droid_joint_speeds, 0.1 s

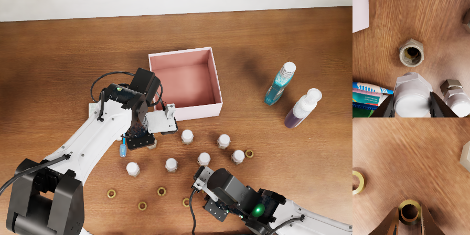R joints 52 65 15 -9 0 -1, 147 -57 16, 30 39 -87, 80 -60 1, 19. L joints -25 100 71 -58 0 53, 292 115 89, 5 -2 -100, -98 -22 -4, 31. Camera 18 17 894, 37 0 -93, -4 -100 -2

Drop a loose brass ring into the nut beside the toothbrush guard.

[0.12, -0.40, 0.40, -0.69, 0.16, 0.27, 0.93, -0.01, 0.09, 0.00, 0.03, 0.02, 0.00, 0.80]
